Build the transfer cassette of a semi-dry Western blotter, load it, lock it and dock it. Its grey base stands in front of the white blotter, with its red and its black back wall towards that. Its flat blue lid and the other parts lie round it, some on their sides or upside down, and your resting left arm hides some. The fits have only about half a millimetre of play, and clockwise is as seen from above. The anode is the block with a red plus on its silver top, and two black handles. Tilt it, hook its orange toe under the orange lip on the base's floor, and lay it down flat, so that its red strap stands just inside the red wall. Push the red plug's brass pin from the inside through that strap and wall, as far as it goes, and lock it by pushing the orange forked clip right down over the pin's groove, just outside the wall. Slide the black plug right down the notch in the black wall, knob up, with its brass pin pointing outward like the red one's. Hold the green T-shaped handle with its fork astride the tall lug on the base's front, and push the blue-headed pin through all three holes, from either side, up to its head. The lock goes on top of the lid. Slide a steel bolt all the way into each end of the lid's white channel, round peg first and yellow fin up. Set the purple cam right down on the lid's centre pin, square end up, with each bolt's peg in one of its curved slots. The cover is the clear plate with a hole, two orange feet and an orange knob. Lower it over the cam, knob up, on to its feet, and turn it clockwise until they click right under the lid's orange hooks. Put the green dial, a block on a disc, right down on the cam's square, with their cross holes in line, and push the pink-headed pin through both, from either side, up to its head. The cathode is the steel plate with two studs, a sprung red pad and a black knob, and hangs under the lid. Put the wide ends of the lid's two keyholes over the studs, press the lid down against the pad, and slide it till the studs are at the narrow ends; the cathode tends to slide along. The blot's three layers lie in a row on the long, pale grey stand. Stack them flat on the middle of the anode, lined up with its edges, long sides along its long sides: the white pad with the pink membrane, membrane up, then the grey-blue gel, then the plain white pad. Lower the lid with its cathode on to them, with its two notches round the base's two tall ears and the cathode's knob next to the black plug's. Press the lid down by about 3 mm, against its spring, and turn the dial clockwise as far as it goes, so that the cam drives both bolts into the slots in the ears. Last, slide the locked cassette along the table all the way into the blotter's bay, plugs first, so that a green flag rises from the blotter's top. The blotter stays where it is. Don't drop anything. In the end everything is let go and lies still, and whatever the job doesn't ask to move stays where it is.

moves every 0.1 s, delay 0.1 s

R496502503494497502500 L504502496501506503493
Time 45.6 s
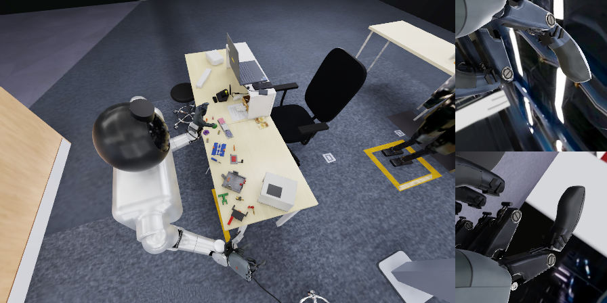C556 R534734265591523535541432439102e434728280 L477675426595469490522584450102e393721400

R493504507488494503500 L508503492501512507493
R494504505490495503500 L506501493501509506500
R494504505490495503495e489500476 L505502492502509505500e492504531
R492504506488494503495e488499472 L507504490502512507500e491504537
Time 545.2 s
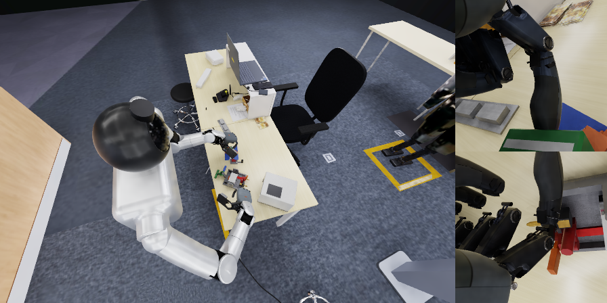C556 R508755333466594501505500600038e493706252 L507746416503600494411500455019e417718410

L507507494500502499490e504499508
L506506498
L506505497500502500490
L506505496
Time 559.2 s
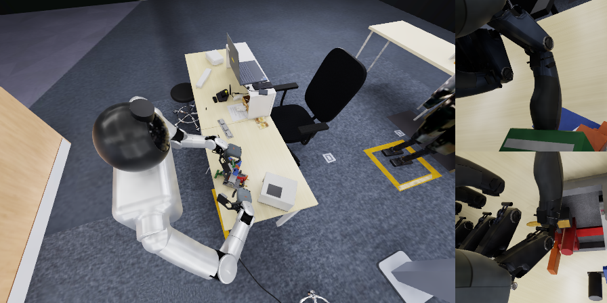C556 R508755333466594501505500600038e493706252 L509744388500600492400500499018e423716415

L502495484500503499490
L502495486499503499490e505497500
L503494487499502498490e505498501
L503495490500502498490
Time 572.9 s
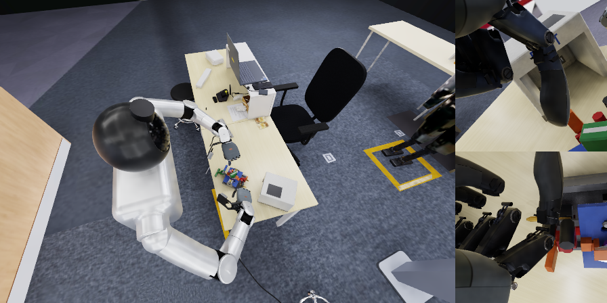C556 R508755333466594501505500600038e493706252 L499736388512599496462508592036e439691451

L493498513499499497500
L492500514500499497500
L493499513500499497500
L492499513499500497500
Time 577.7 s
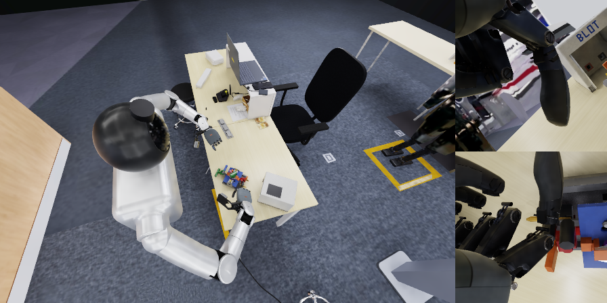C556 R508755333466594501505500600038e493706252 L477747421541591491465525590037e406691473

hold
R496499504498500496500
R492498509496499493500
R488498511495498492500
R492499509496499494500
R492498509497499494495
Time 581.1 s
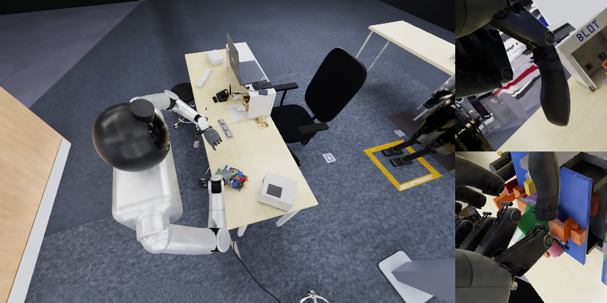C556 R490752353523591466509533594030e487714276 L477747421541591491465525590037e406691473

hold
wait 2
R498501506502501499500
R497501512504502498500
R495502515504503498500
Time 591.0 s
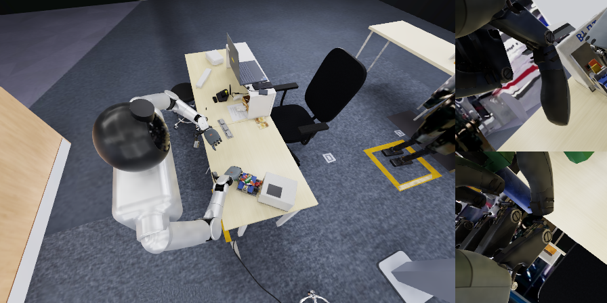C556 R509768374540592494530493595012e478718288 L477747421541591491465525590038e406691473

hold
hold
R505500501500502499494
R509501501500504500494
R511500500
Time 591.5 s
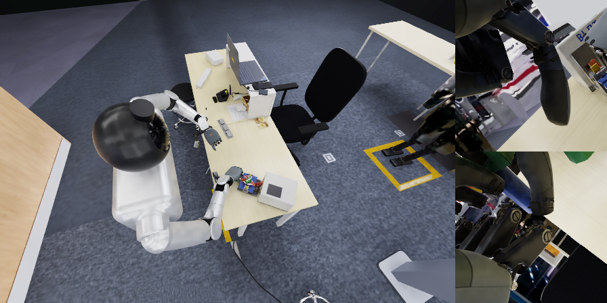C556 R511768373540591493532493595012e478718288 L477747421541591491465525590038e406691473

R510500499
R512500496500501500494
R514500494
R509500496
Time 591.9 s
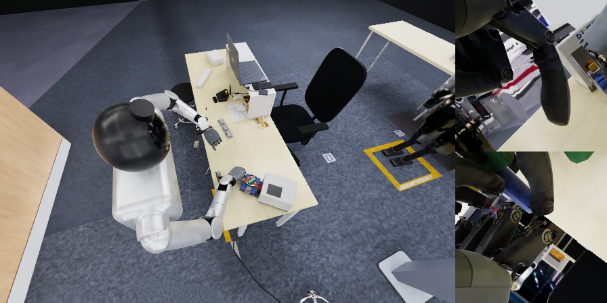C556 R515768373539592492534493594012e479717289 L477747421541591491465525590038e406691473

R508500495
R510501494
R511501494
R510500494
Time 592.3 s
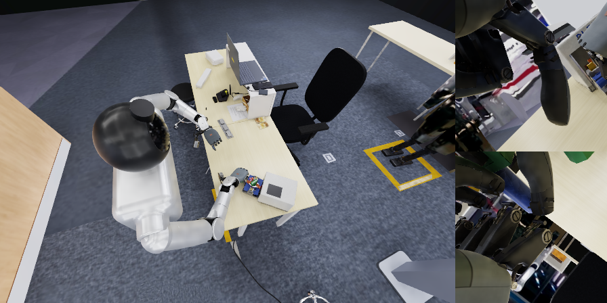C556 R519768371539592492534493594012e481716288 L477747421541591491465525590038e406691473

R509500495
R510500494500499500494
R509500495
R509500495
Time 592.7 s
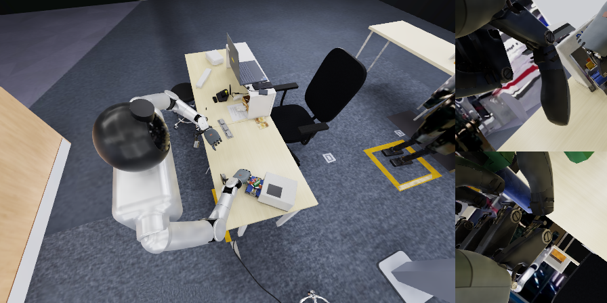C556 R523768369539592493533493594012e483716287 L477747421541591491465525590038e406691473

R509500496
R508500496
R507500496
R507500496
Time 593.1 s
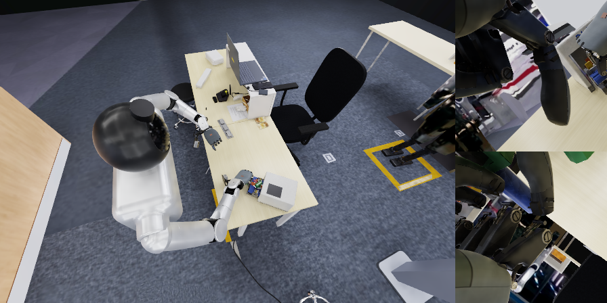C556 R526768367539592493533493594012e484715287 L477747421541591491465525590038e406691473

R506500497
R504500498
R504500498
R504500498
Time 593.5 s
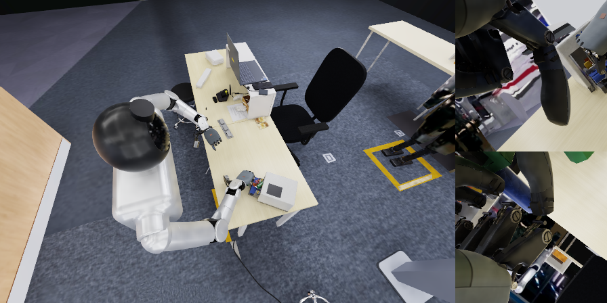C556 R528768366539592493533493594012e485714286 L477747421541591491465525590038e406691473

R504500498
R505500498
R505500498
R505500498
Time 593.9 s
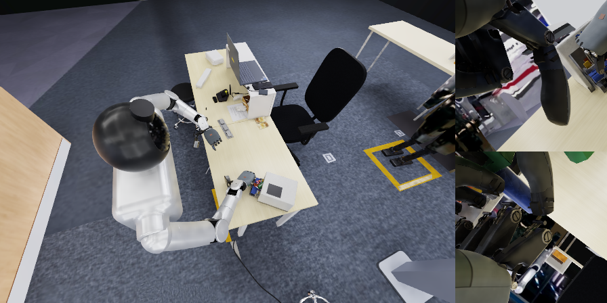C556 R529768366539592493533493594012e485714286 L477747421541591491465525590038e406691473

R505500498
R505500498
R505500498
R505500498
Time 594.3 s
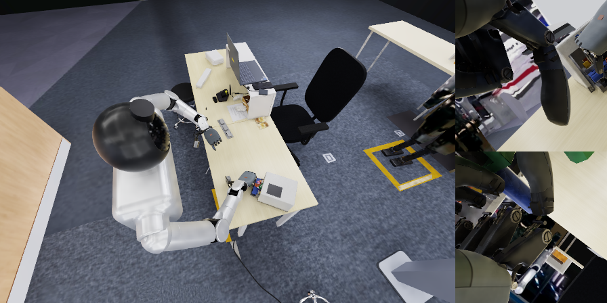C556 R531768365539592493533493594012e486714286 L477747421541591491465525590038e406691473

R503500498
hold
hold
hold
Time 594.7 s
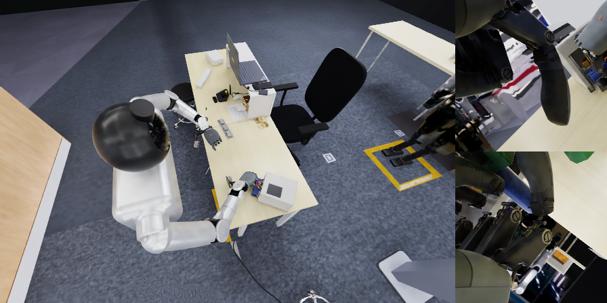C556 R532768365540592492534493594012e486713286 L477747421541591491465525590038e406691473

hold
R500500500500499500533
R500500500500499500533
R500501500500500500518
R498502500500500500506
R498502500
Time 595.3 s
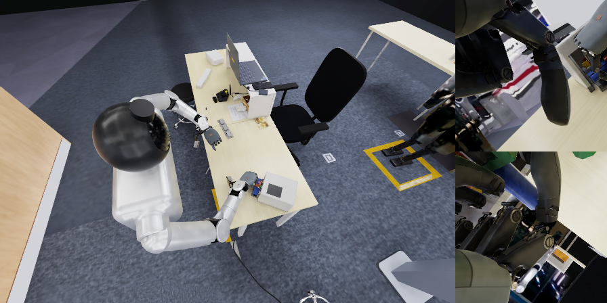C556 R532768365540591493533493594031e486713286 L477747421541591491465525590038e406691473

R498501500
hold
R495493502
R490485504
R494479502496500497506
R500478498491500494506
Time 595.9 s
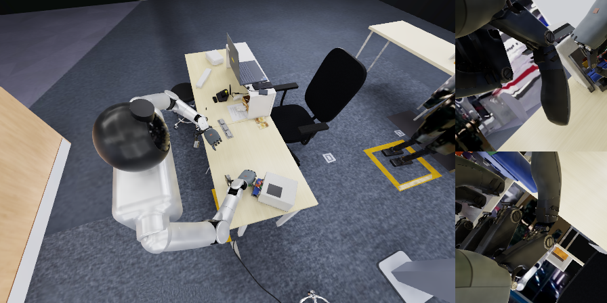C556 R530764366540591492533494594033e487713285 L477747421541591491465525590038e406691473

R507479497489499491529
R511481497489500490528
R515484495487500489517
R515484496486499489508
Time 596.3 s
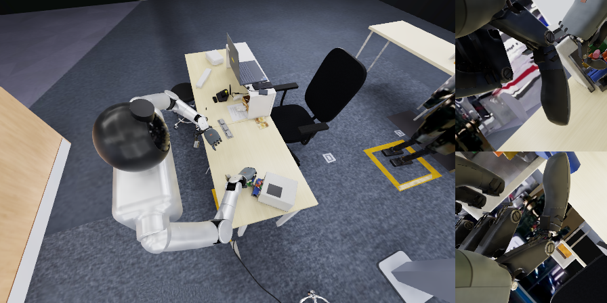C556 R532757363551583476533506594058e490711285 L477747421541591491465525590038e406691473

R512488498491500492505
R509493500496500495500
R506498498496500497500e507493503
R506498499496500497500e507493503
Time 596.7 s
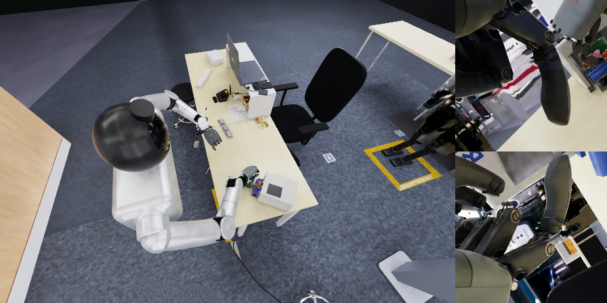C556 R536754362559574467534515593061e493708287 L477747421541591491465525590038e406691473

R507497499497500497500
R505497499498500497500
R504498499498500498500
R504499499497500498500
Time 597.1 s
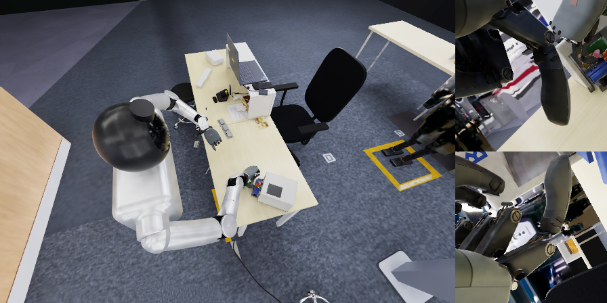C556 R538753361561570464535517592061e494706288 L477747421541591491465525590038e406691473

R504499500497499498500
R504499500498499498500
R504498499498500498500
R504499499498500498500
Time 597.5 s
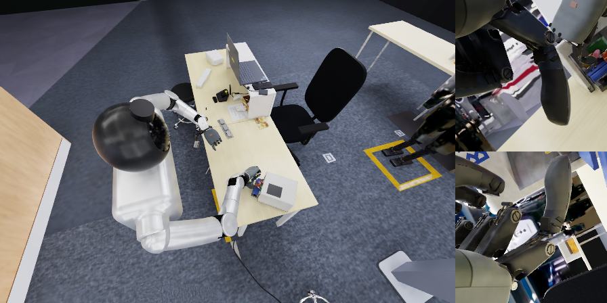C556 R540753360563567461535520592061e495705289 L477747421541591491465525590038e406691473

R504499500498500498500
R504499500497500498500
R504499500497499498500
R503498500
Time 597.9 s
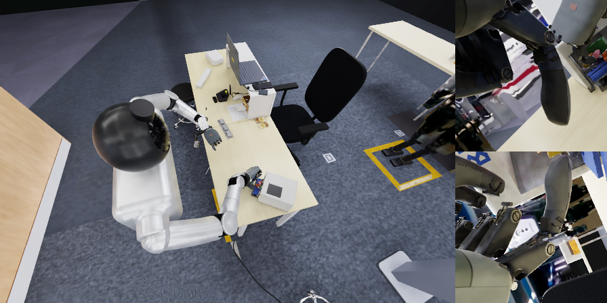C556 R542753360565564459536523591061e495704290 L477747421541591491465525590038e406691473

R501498501
hold
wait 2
R501499499
R502500497
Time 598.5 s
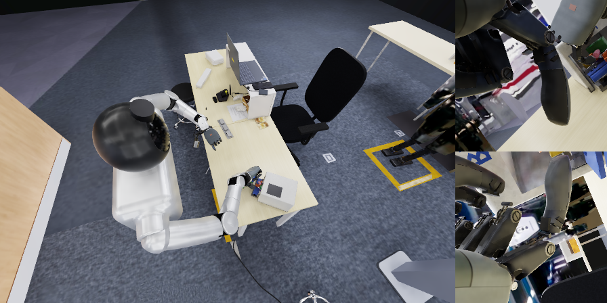C556 R542753360565563459535523591061e495704290 L477747421541591491465525590038e406691473

R503500495
R503500495
R502500497
R503500497
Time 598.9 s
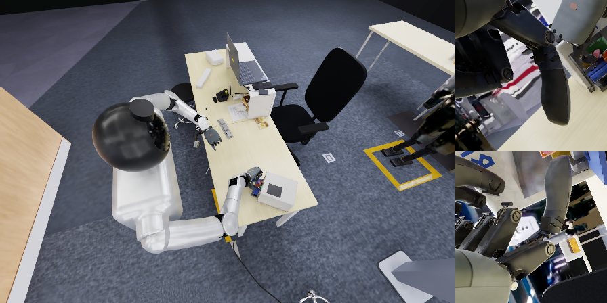C556 R543753358566563459535523591061e496704289 L477747421541591491465525590038e406691473

R503500496
R503500495
R503500496
R503500497
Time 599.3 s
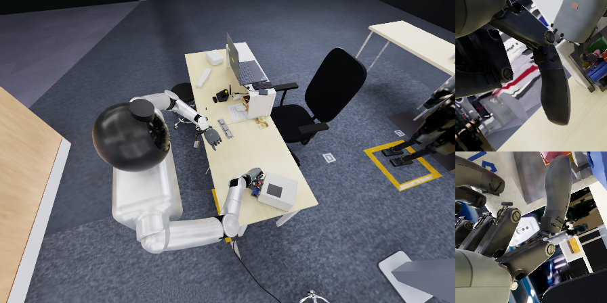C556 R544753357566563459535523591061e496704288 L477747421541591491465525590038e406691473

R504500497
R505500497
R503500497
R502500498
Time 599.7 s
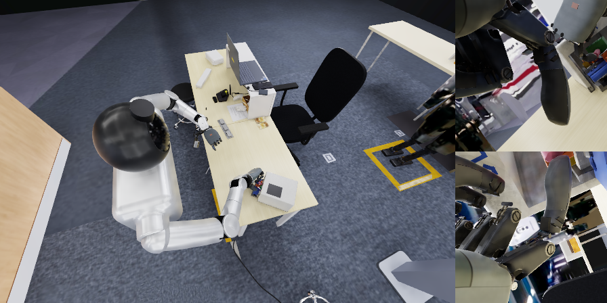C556 R545753357566563459535523591061e497703287 L477747421541591491465525590038e406691473

R502500498
R502500498
R501500498
R501501498
R501501498
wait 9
R495499504
R491498508
R488498510
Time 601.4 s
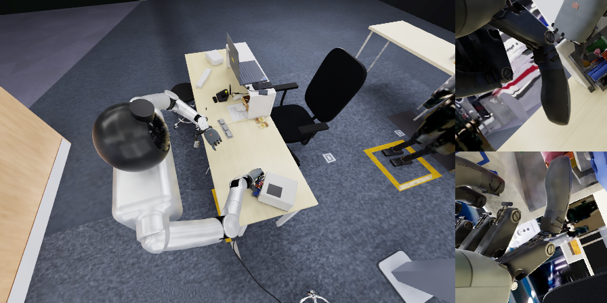C556 R545753356565562457536524590062e496703287 L477747421541591491465525590038e406691473

R486499512502499502491
R484500512503499504491
R483501512503499504500
R484501512503499504500
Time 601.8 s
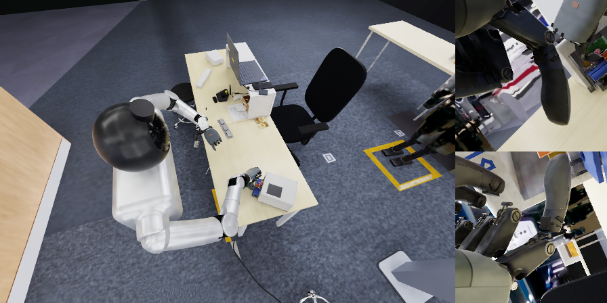C556 R540753358563565458536524590060e495704288 L477747421541591491465525590038e406691473

R488500510503499503500
R488501509503499504492
R486503510504499506492
R484504511504498506500
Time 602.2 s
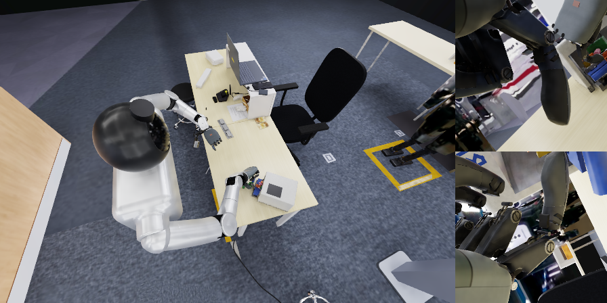C556 R536754360560569459535523591053e494706289 L477747421541591491465525590038e406691473

R483504511504498506500
R488502509503499504500
R490504509503499504483
R491507509504499505483
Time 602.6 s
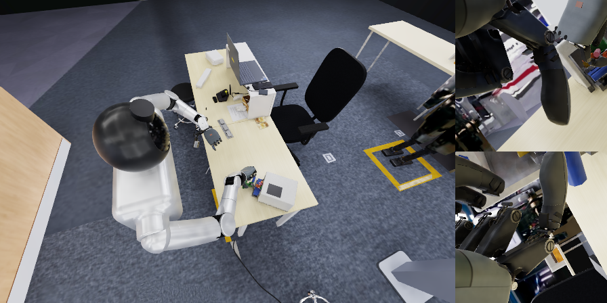C556 R532756362555574462534522592046e492707289 L477747421541591491465525590038e406691473

R490508508503499506500
R492508506503499505500
R495507507503499503500
R496507506502499503500
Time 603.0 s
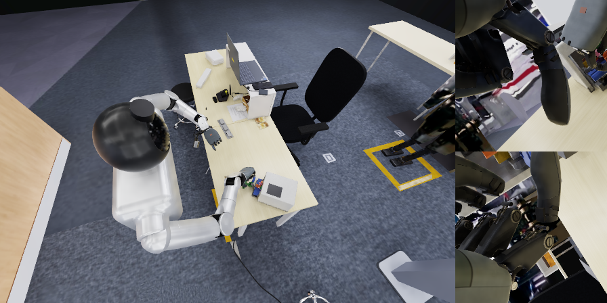C556 R531760363550579464532521592033e491708290 L477747421541591491465525590038e406691473

R495506506502498503500
R496503506
R498503505
R499503505
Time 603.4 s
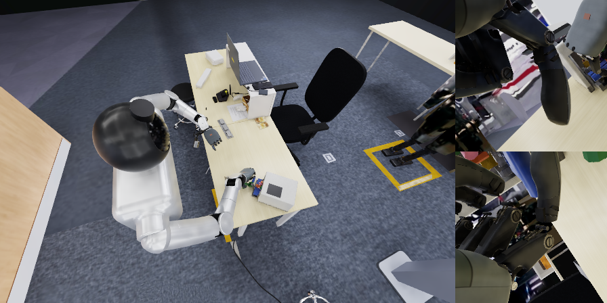C556 R530763364548580465532521593033e490708291 L477747421541591491465525590038e406691473

R499503504
R499502505
R499501505
R499501505
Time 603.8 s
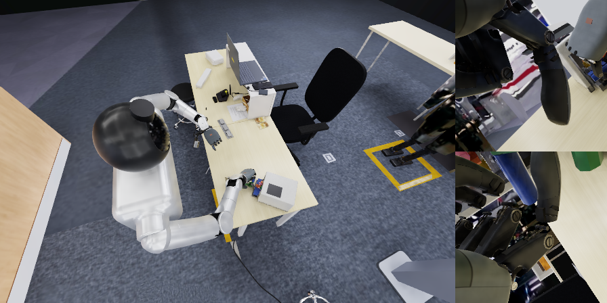C556 R531765363548581465532521592033e490708292 L477747421541591491465525590038e406691473

R498500505
R498500505
R499501505
R499502505
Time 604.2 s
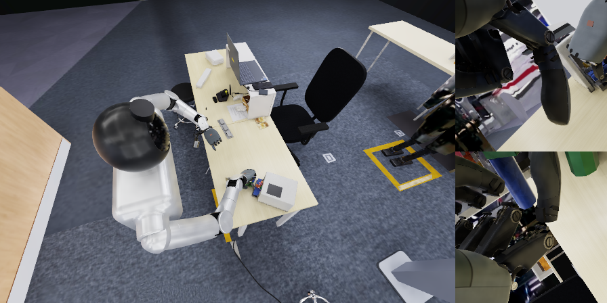C556 R532766363548581465532521593033e490708292 L477747421541591491465525590039e406691473

R499501505
R499501506
R500501505
R500500506
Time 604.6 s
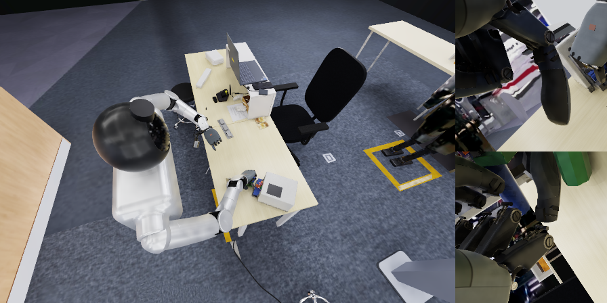C556 R533768363548581465532521592033e489708293 L477747421541591491465525590039e406691473

R499500506
R498498506
R497497505
R497497505
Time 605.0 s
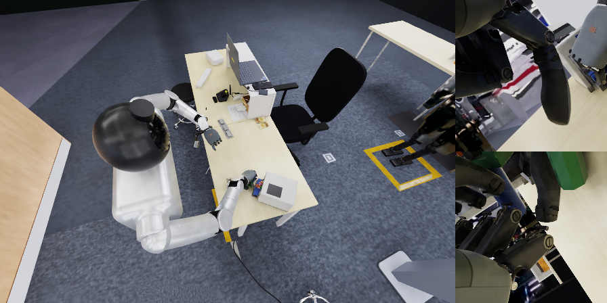C556 R533769363548581465532521592033e489708294 L477747421541591491465525590039e406691473

R498498504
R499498504
R499499504
R499499503
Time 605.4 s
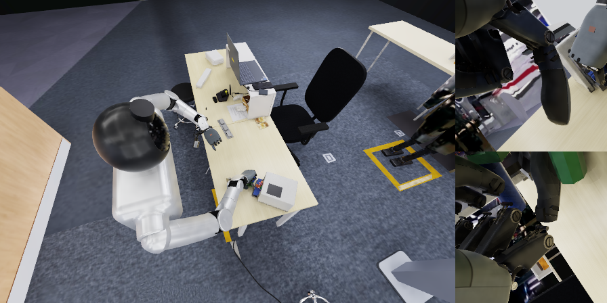C556 R533768364548581466531521593033e489708294 L477747421541591491465525590039e406691473

R499499502
hold
hold
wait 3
R500500500500501500468
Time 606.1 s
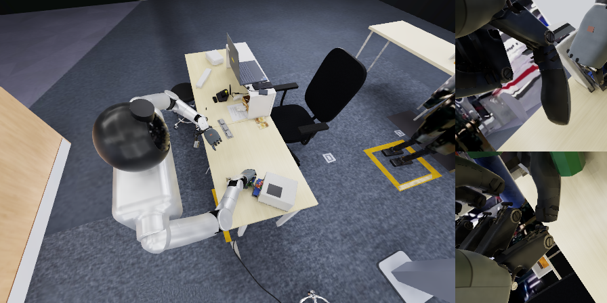C556 R533768364548581467530520593033e489708295 L477747421541591491465525590039e406691473

R500500499500501500468
R500500500500500500493
R500500500501500500493
R500500500501500500493
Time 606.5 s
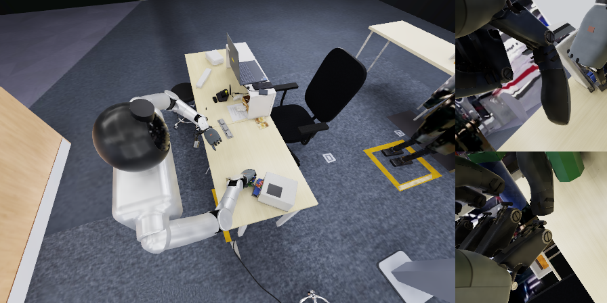C556 R533768364548581466531521593012e489708295 L477747421541591491465525590039e406691473

hold
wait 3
R504500498
R508500497
R509499496
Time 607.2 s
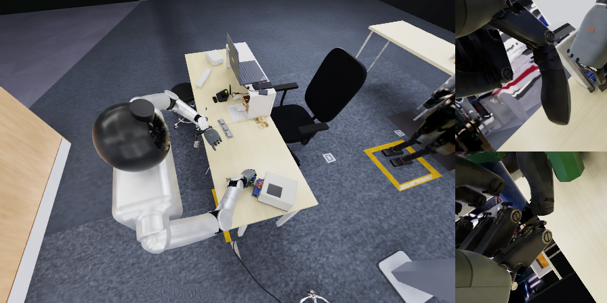C556 R533768364548581467530520593012e489708294 L477747421541591491465525590039e406691473

R510499495
R510499495
R510499495
R508499496
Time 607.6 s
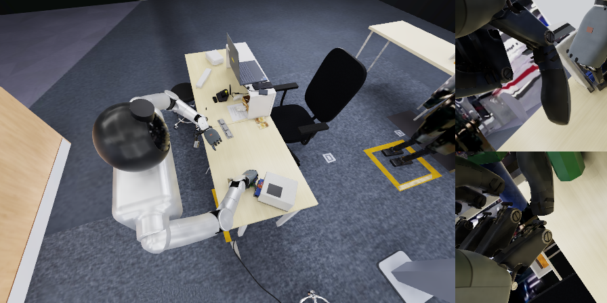C556 R536768363548582467530520593012e490707294 L477747421541591491465525590039e406691473

R507499496
R508499497
R508499496
R507499497
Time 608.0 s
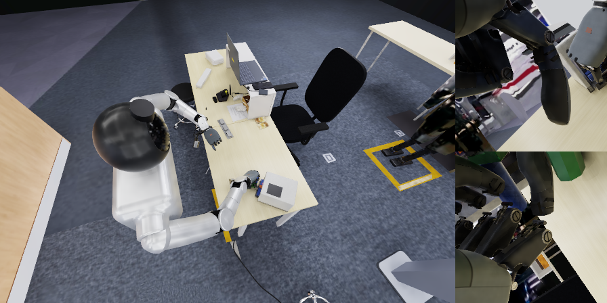C556 R538768362548581467530520593012e491706294 L477747421541591491465525590039e406691473

R505499498
R505499498
R505499498
R506499498
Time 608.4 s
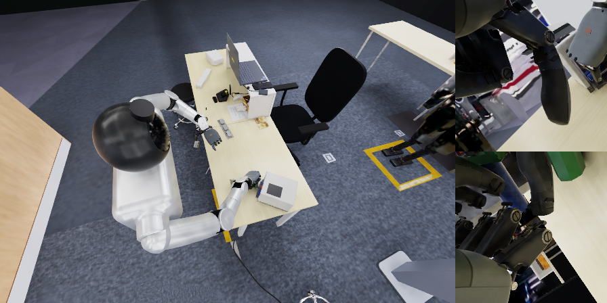C556 R539768361548581467530520593012e491706295 L477747421541591491465525590039e406691473

R506499498
R506499498
R506499498
R506499497
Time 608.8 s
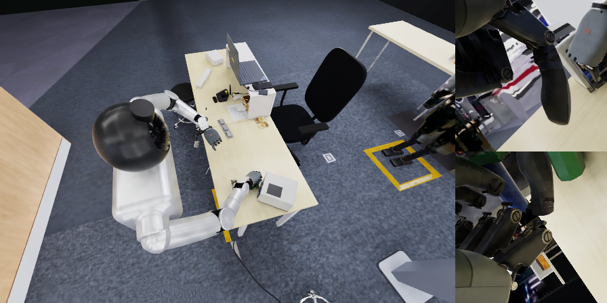C556 R541768361548581467530520593012e492705295 L477747421541591491465525590039e406691473

R506499498
R504499498
R503499499
R502499499
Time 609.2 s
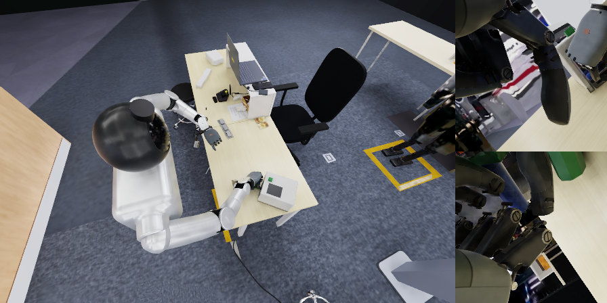C556 R542768360548581467530520593012e492705295 L477747421541591491465525590039e406691473

R502499499
R502499499
R502499499
R502499499
hold
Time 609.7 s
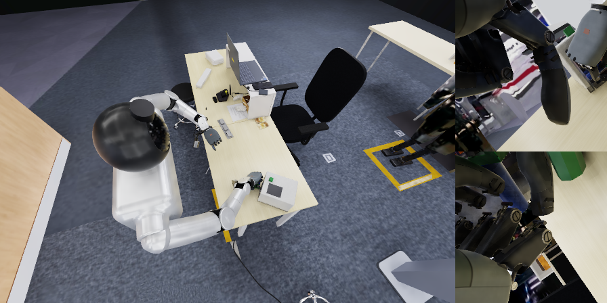C556 R542768360548581467530520593012e492705295 L477747421541591491465525590039e406691473

hold
hold
hold
hold
